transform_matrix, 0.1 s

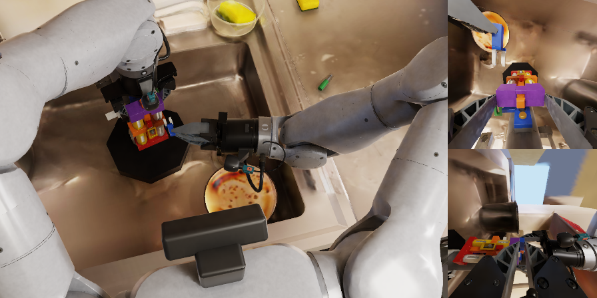R 361 19 322, 27 96 4, -1 -4 100, 7. L 448 76 310, 5 4 -100, -26 97 2, 73. Camera -71 19 1115, 43 -9 -90, -21 -98 0
right matrix: -0.964 -0.012 0.266 0.361 0.266 -0.036 0.963 0.019 -0.002 0.999 0.037 0.322; gripper: 0.007
left matrix: -0.964 -0.260 0.050 0.448 -0.258 0.965 0.039 0.076 -0.058 0.025 -0.998 0.310; gripper: 0.073

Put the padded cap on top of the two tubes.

right matrix: -0.977 -0.011 0.212 0.366 0.212 -0.036 0.977 0.033 -0.003 0.999 0.038 0.323; gripper: 0.000
left matrix: -0.964 -0.261 0.048 0.448 -0.259 0.965 0.039 0.076 -0.057 0.025 -0.998 0.310; gripper: 0.032
